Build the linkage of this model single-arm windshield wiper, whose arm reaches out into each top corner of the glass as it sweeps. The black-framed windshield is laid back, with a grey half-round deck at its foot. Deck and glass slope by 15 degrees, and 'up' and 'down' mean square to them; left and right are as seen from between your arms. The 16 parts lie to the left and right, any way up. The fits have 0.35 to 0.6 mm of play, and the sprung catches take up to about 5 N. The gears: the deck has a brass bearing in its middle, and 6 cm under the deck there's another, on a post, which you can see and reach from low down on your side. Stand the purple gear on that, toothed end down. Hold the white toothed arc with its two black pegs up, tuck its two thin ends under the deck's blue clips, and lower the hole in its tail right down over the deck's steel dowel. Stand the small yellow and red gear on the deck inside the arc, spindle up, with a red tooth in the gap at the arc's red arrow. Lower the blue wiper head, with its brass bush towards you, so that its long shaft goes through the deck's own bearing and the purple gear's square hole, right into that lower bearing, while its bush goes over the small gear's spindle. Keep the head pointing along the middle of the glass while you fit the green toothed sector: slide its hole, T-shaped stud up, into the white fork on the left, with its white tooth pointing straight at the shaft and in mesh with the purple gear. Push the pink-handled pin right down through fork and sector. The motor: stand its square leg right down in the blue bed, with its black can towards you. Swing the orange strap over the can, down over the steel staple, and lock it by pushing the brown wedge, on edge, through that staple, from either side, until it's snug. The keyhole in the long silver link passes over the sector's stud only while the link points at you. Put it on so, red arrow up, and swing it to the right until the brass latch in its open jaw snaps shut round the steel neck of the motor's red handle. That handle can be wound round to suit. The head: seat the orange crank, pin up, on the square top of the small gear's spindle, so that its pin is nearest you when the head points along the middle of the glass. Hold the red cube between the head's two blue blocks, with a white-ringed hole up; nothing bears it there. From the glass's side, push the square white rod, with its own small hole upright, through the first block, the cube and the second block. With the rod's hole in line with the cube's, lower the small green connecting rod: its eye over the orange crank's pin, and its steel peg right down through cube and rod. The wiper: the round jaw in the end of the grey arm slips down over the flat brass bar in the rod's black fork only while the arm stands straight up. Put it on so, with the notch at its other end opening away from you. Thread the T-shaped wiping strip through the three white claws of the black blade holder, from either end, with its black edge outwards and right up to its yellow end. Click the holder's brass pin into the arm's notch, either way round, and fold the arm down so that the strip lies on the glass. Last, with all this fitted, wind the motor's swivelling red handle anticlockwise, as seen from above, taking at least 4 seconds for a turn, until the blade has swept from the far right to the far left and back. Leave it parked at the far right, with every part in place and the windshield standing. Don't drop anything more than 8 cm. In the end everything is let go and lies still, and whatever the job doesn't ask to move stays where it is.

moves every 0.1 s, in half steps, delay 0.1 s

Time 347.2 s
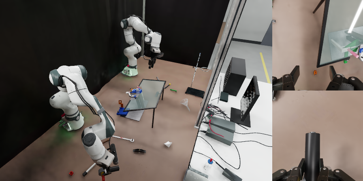C536 R459750374517598505528500404032e396623458 L539697615484597480452474416065e482608726

R515440576503476494490 L456474428483504512500
R517440580503474492490 L453472423481504512500
R522438586503470492490 L447468417479506514500
R517446572503476492490 L456474432483506510500
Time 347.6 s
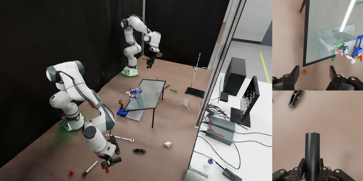C536 R463745384521598508540499408032e391619463 L533693606479594473452466419065e483608724

R521444576503476492490 L454472430483506512500
R523444580503476490490 L453468425481504512500
R528442589503472488490 L445464417477504514500
R523448574503478490490 L456472432481504510500
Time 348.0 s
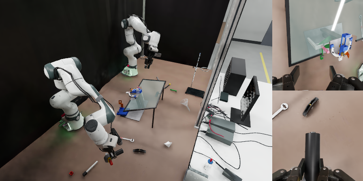C536 R466740394523597511552497415032e386616467 L527689597473590466452457423065e484608723

R523446578505478488490 L452472431481506512500
R525444581505476488490 L450470427481506512500
R530442589505474486490 L445464419477506514500
R525448575505480488490 L454472430481504512500
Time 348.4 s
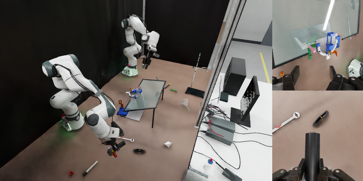C536 R470735405527595515562495422032e382613471 L520684588468586459453448428065e486608721

R527448579505478488490 L452472429481504512500
R527446583505476488490 L448470427479504512500
R530444591505472486490 L443466418477506514500
R523450574503478488490 L452472433481504512500
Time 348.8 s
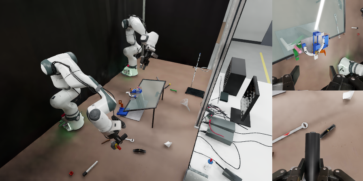C536 R474731415530593520571492430032e379612475 L514680579463580452455440434065e487608718

R523448578503478488490 L452472431481504512500
R525448583505478488490 L449472425479504512500
R528444591505474486490 L443470416475506514500
R523450576505478488490 L452476431479504512500
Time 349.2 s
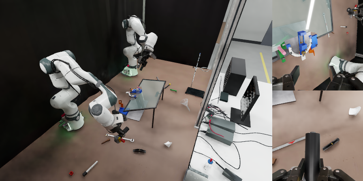C536 R478727426532592524578489439032e375611478 L507676570458573446457432441065e488608715

R523448578505478488490 L450480429479504512500
R523448582505476488490 L449482425479504514500
R524444591505474486490 L441480416474504516500
R519450576505478490490 L452486429479504512500
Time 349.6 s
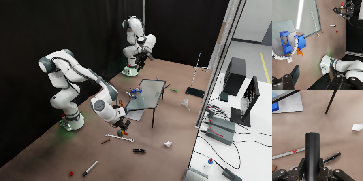C536 R481723437534590529585485449032e373610481 L499673561453565441459424449065e490608711

R519448580505478490490 L456496434483502510500
R518446584505476488490 L458502436485502509500
R521444594505474486490 L454504431485502509500
R517450578505478488490 L463504444489502507500
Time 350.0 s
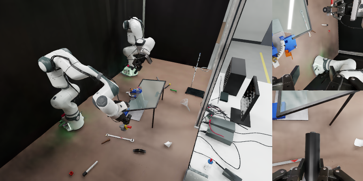C536 R485719448534588534589481459032e370610483 L493674553449559437462419455065e492609706

R513448580505478488490 L467508447491500505500
R512446583505476488490 L470512451493498505500
R513444594505474486490 L468516451494498503500
R511448579505480490490 L472512459494498503500
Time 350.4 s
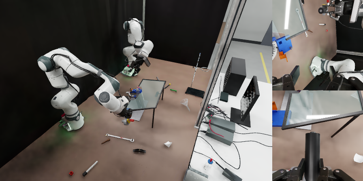C536 R487715459534585539593476470032e368609485 L489677547448557437462418457065e493610700

R506448583505478490490 L479504468494500503500
R504446587505476488490 L488496477494500503500
R505444595505474486490 L494490483494498503500
R503450579505480490490 L495488488494498503500
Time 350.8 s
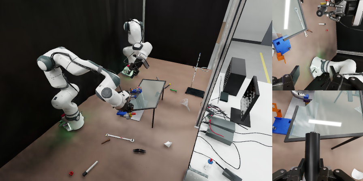C536 R489711470534583544594472481032e366609486 L486679544448557437462418457065e494611697

R500448582505480490490 L495488489496498504500
R498446586505478490490 L493490491496498504500
R497442596505474488490 L495492491
R495448580505480490490 L497496494
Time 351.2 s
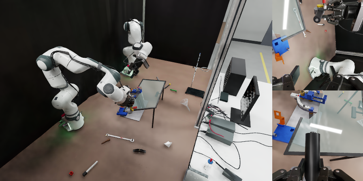C536 R490707482532582548594467492032e363609488 L486678543448556436463417458065e494612697

R490448581505480490490
R488448585507478491490
R485444595507476489490
R487450579507480491490
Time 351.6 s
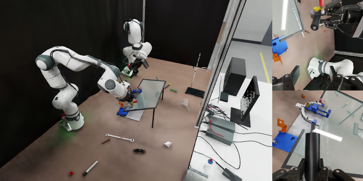C536 R489703493531580552593463502032e361609489 L485678542448555435464417459065e494612697

R483450581505480490490
R478448584505480490490
R476446590505478490490
R479450578505482492490
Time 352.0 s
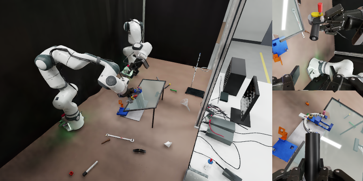C536 R488699505529578556590459512032e358609490 L486678542448555435464416459065e494612697

R479452572505484492490
R480454562507486493490
R481456556507488495490
R483460549504490496490
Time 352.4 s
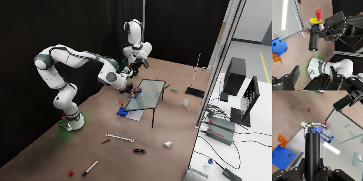C536 R486696514527577559587455519032e355609491 L485678542448555435464416459065e494612697

R486462543504490496490
R486462539504492496490
R487464535506492497490
R487464533506494497490
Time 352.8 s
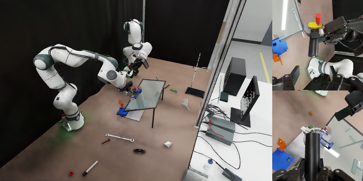C536 R485694519526576560586454522032e354609491 L485678542448555435464416459065e494612697

R487464531506494499490
R487464531504494498490
R489466527504494498490
R492468523504496498490
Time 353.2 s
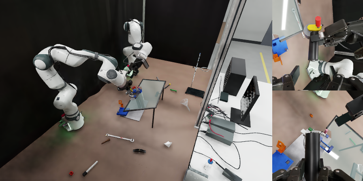C536 R484694521525576561585453524032e353609491 L485678542448555435464416459065e494612697

R492468517
R493470515
R493470513
R493470513
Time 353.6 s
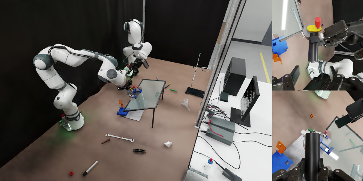C536 R484693522525575561584452525032e353609491 L485678542448555435464416459065e494612697

R495472512
R497478508
R500486504
R504494500
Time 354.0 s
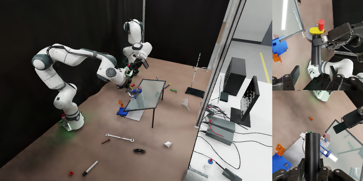C536 R482690524525574562583451526032e351610491 L485678542448555435464416459065e494612697

R504500498
R506502499
R504502498
R504502500
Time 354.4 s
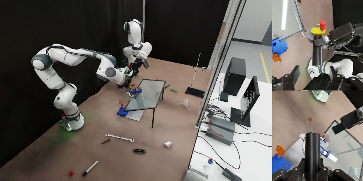C536 R482689524525574563584451524032e350610491 L485678542448555435464416459065e494612697

R504504500
R504504500
R504504498
R504504498
R504504498
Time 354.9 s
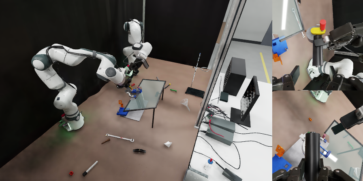C536 R482689524525574563584451524032e350610491 L485678542448555435464416459065e494612697

R504504498
hold
hold
hold
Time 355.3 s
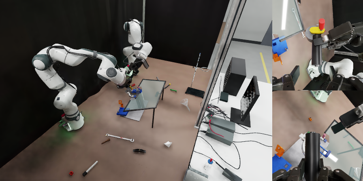C536 R483690524524574563584452524032e351610491 L485678542448555435464416459065e494612697

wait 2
L487508489
L476516478
L476518476
L471522467502500500500
L473524461
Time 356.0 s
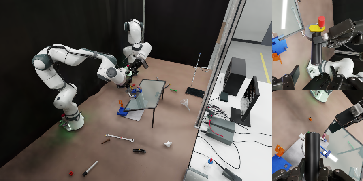C536 R483690524524574563584452524032e352610491 L483679542447555436464417459065e494612696

L479520464
L483520466
L485518468
L485518470
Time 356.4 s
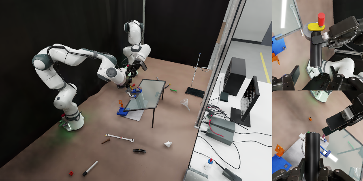C536 R483690524524574563584452524032e352610491 L481681539446555436464416459065e495613693

L485518470
L486516475
L486516475
L486516473
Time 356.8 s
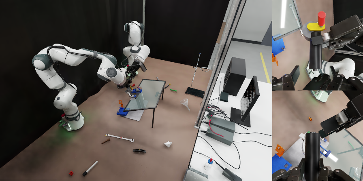C536 R483690524524574563584452524032e352610491 L479683537446555436464416459065e495614690

L488514475
L490512477
L492510481
L494508483
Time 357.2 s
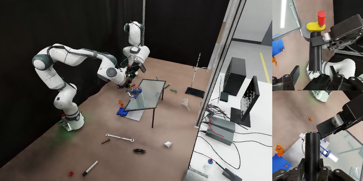C536 R483690524524574562584452524032e352610491 L478684535446555436464416459065e496615689

L495506486
L495506488
L495506489
L495506491
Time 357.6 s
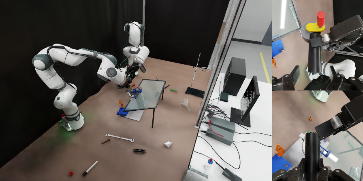C536 R483690524524574562584452524032e352610491 L478684534447555436464416459065e496615688

L498504496
hold
hold
hold
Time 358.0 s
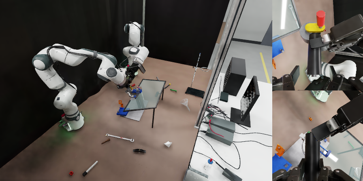C536 R483690524524574562584452524032e352610491 L477685533447555436464417458065e496615687

hold
hold
hold
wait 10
L502500502502500500460
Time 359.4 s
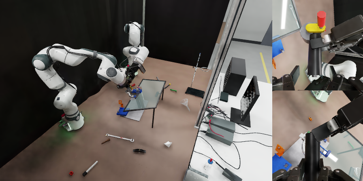C536 R483690524524574562584452524032e351610491 L477685533447555436464417458065e496615687

L500500502502500500460
L500500502500500500460
L498498502500500500460
L498498502500500500467
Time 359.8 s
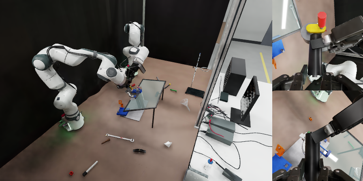C536 R483690524524574562584452525032e351610491 L478685533448556436464417457032e496615687

L498498502500500500470
L500498502500500500470
L500498502500500500470
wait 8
R500500500500500500526
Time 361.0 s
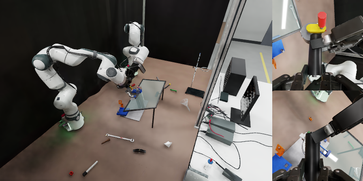C536 R483690524524574562584452525032e351610491 L478685533448556436464417457031e496615687

R500500500500500500526
R500502500500500500526
R500502500500500500519
R500504500500500500507
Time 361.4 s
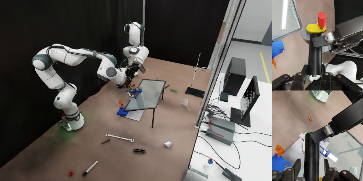C536 R483689524525574562584451525054e351610491 L478685533448556436464417457031e496615687

R500506500
R500506500
R500504500
hold
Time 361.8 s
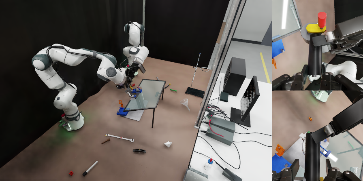C536 R483689524525574562584452525058e351610491 L478685533448556436464417457031e496615687

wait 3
R495480484
R487460467
R480440452
R473426443
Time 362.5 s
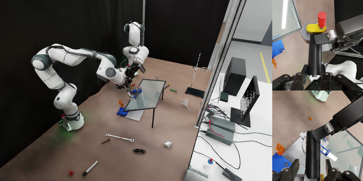C536 R482688522525574562584451524058e350610491 L478685534448556436464417457031e496615687

R480440458
R486460477
R493482493
R496496500499500508500
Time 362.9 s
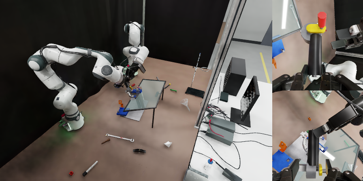C536 R480680515527573563583449524058e345611491 L478685534448556436464417457031e496615687

R496498500499500508500
R498498500499500508500
R500496500499500506500
R504496498
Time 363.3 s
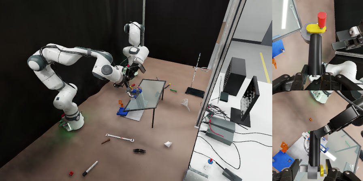C536 R479680516525574563583450524058e345611491 L478685534448556436464417457031e496615687

R504498498
R504502498
R504504498
R504504498
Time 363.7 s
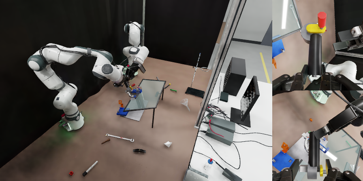C536 R479679516525574562584452524058e345611491 L478685534448556436464417457031e496615687

hold
hold
hold
hold
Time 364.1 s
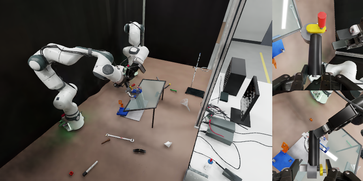C536 R480680515524574563584452524058e346610491 L478685534448556436464417457031e496615687

hold
R504506476499514506500 L478522500505492486490
R510512453501528512500 L458542500511484473490
R514518431501542516500 L438558500515474463490
R519522421500548518500 L424562499516470461490
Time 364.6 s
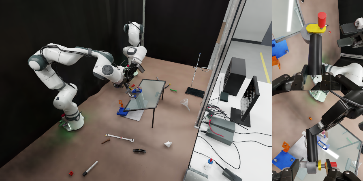C536 R480680512526575561588455518058e346610491 L475688534455563436458422453031e494615687

R513522443499536514500 L446544497508478475490
R511524449499536514500 L458544494506480476490
R507520469499526510500 L485536491504486482490
R508524459499532512500 L483544486508482479490
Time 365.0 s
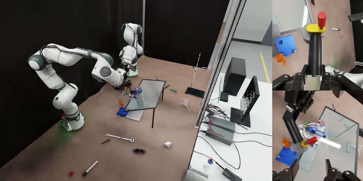C536 R483682502530577556593463501058e347610492 L464695536473573437452433443031e488615687

R505520470499524508500 L479538484504484482490
R502518478497518506500 L480530480501488488490
R503520470497524508500 L462544478504486482490
R506524456497536514500 L452558477507482472490
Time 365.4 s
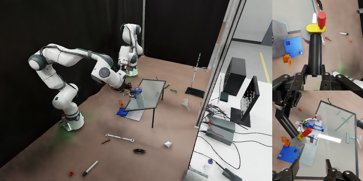C536 R483683498532578553594467491058e347610492 L462699537485578439450441437031e485616686

R505522462497532512500 L456552478506482478490
R504526458499536514500 L444558473508482475490
R502528452499540516500 L441564466511480469490
R501532444498546518500 L445572463514476461490
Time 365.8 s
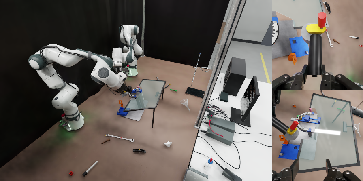C536 R484685491534581548594475476058e348610493 L457706539501582443449452429031e479618683

R499532442498550520500 L442578458512474457490
R497532444498550520500 L446584453512474455490
R495532445498550520500 L454588450512474455490
R491530447498550520500 L469592447512476453490
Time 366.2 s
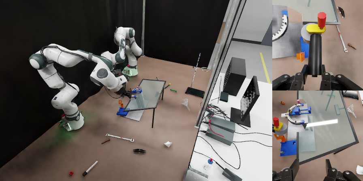C536 R484688482536584540587485454058e348610494 L450716539526585454452470418031e469624677

R489532447496552520500 L479596444510476453490
R485532448496552520500 L495600443510476453490
R482532450496552520500 L505606444510476453490
R487524467497536512500 L503582450505484464490
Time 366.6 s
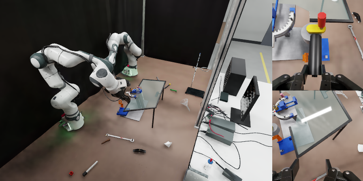C536 R482692474534589531574494433058e349610496 L449728538550581468460488409031e457638666

R485522468497534512500 L507584450503488470490
R483522468499536512500 L512588457505490472490
R483520470497532512500 L513578465504490476490
R479524468497536512500 L513588467501494484490
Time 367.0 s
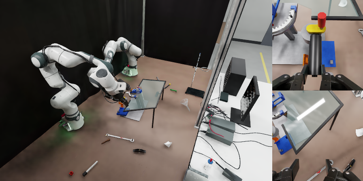C536 R480694469532591525561500421058e350610498 L451738535564573476466498406031e451655658

R473526463497542516500 L511600467499498490490
R465528461498546518500 L510582475
R462530458498550520500 L506560480
R456530460498550520500 L500538482
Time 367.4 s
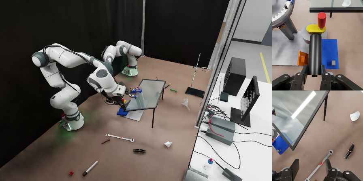C536 R477697463528594519543505410058e351610499 L454748532568570478469501405031e449665654

R451530461498550520500 L495524484
R447528461498550520500 L497522486
R443528463498550520500 L499526488
R439528462498548520500 L501528490
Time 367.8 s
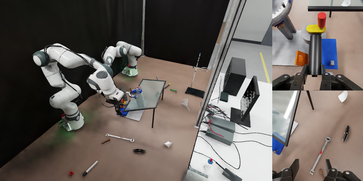C536 R471701456521597512518509402058e352610501 L453749531568570478469500405031e449667653

R437528464498548520500 L501524492
R433528466498548522500 L499516492
R431528466498550522500 L499504494
R433526468496546520500 L498496496
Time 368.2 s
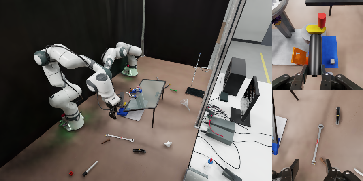C536 R463705449512599509492510401058e354610502 L454753531568569478468501405031e449671652

R438524472497542516500 L500492500
R444522479497534514500 L500492502
R459516490497522508500 L502496504
R464514495495518508500 L501498506
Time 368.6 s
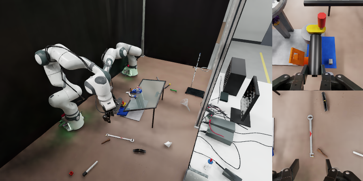C536 R455708443505600508471509405058e355610503 L453752530568569477468500405031e449671652

R468512495495516506500 L501498506
R468510495495516506500 L501498506
R470510495495514506500 L501498506
R472508497495514506500 L501498506
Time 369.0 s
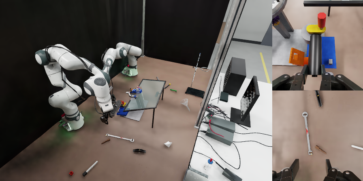C536 R452710441502600507463508407058e355610504 L453752530568569477468500405031e450671652

R472508497495514506500 L501498506
R474510498495512506500 L501498506
R476510500496510504500 L499500506
R482508502498506502500 L498500504
